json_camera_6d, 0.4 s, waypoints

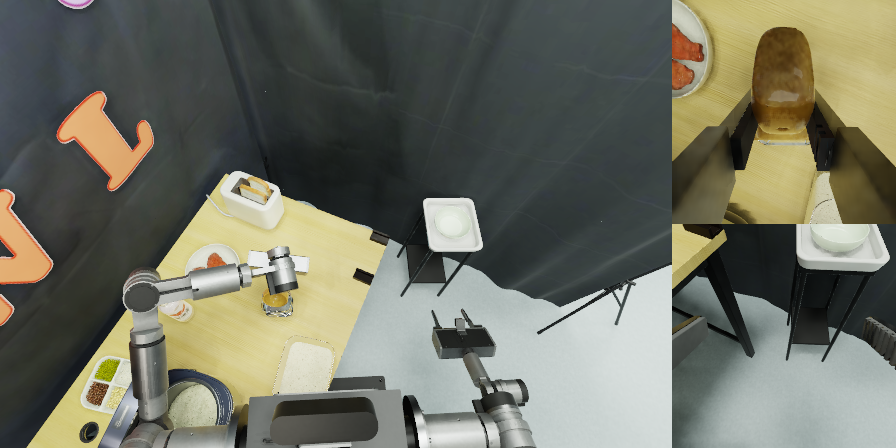R 372 295 1133, -2 -42 91, 100 -4 1, 92. L -178 141 1067, -16 25 96, 98 13 13, 23. Camera 1282, 0 -46 -89
{"right": {"position": [0.372, 0.295, 1.133], "rotation": [-0.035, -0.908, -0.418, 0.999, -0.041, 0.006], "gripper": 0.092}, "left": {"position": [-0.178, 0.141, 1.067], "rotation": [0.090, -0.960, 0.264, 0.983, 0.128, 0.130], "gripper": 0.023}}

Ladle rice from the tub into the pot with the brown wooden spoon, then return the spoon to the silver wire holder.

{"right": {"position": [0.371, 0.297, 1.134], "rotation": [-0.035, -0.909, -0.416, 0.999, -0.040, 0.005], "gripper": 0.092}, "left": {"position": [-0.179, 0.168, 1.121], "rotation": [0.093, -0.959, 0.267, 0.983, 0.131, 0.129], "gripper": 0.000}}
